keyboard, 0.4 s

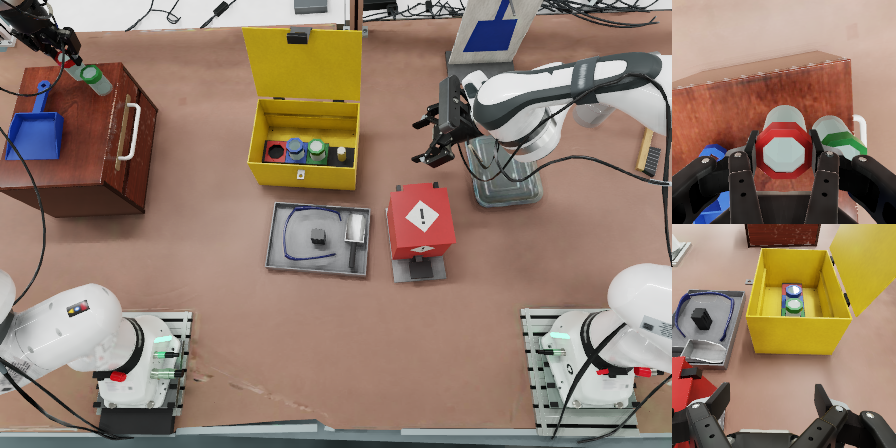R 148 867 496, -70 71 7, 9 0 100, 88. L -677 755 681, 0 100 -1, 99 0 -14, 46. Camera 1038, -4 95 32, 100 5 0

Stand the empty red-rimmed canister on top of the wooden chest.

R> x1 L> f7 x40
